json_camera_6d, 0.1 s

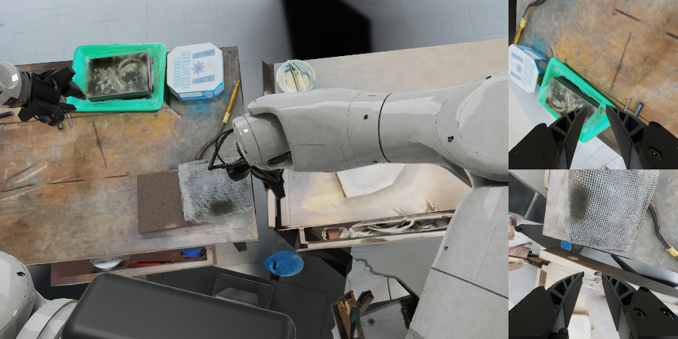R 31 7 815, 0 26 96, -37 -89 25, 28. L -398 -151 838, 23 -1 97, -76 62 18, 39. Camera 874, 0 -27 -96
{"right": {"position": [0.031, 0.007, 0.815], "rotation": [-0.928, 0.361, -0.096, -0.374, -0.894, 0.247], "gripper": 0.028}, "left": {"position": [-0.398, -0.151, 0.838], "rotation": [0.610, 0.781, -0.131, -0.759, 0.624, 0.184], "gripper": 0.039}}

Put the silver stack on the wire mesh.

{"right": {"position": [-0.037, 0.017, 0.813], "rotation": [-0.895, 0.431, -0.115, -0.447, -0.862, 0.239], "gripper": 0.000}, "left": {"position": [-0.398, -0.151, 0.838], "rotation": [0.611, 0.781, -0.131, -0.759, 0.625, 0.183], "gripper": 0.040}}
